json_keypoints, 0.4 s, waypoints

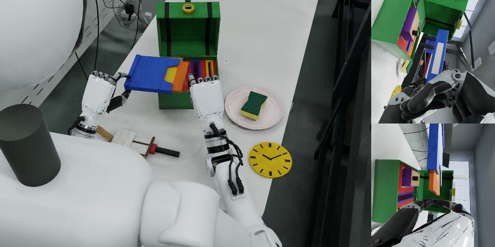R 494 -116 198, 84 52 -18, 15 10 98, 0, tips 10 116 188, 7 149 196, -6 116 148, -24 121 145, -43 126 152. L 457 41 196, 70 -70 -11, 21 6 98, 21, tips 36 107 188, 39 161 196, 43 120 148, 60 122 142, 74 130 132. Camera -249 -266 938, 62 13 -77, 21 -98 0
{"right": {"points": [393.3, -178.8, 219.2, 492.0, -117.3, 188.1, 495.0, -115.4, 207.8], "thumb": [9.6, 115.6, 187.7], "index": [7.5, 149.5, 196.3], "middle": [-6.4, 116.2, 148.2], "ring": [-23.9, 120.9, 145.1], "little": [-42.5, 125.7, 151.5]}, "left": {"points": [372.8, 125.4, 208.3, 461.7, 42.4, 215.8, 453.0, 39.9, 175.4], "thumb": [36.4, 106.9, 187.6], "index": [39.1, 160.7, 195.8], "middle": [43.0, 120.0, 148.4], "ring": [60.2, 121.6, 142.1], "little": [74.4, 130.1, 131.7]}}

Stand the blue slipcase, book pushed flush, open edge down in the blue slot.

{"right": {"points": [390.8, -153.5, 218.6, 489.5, -91.6, 187.8, 492.4, -89.8, 207.5], "index": [7.5, 149.4, 196.2]}, "left": {"points": [372.9, 125.5, 208.3, 459.5, 41.8, 205.3, 455.3, 40.6, 185.8], "thumb": [36.4, 106.5, 187.6], "index": [39.1, 160.6, 195.8]}}
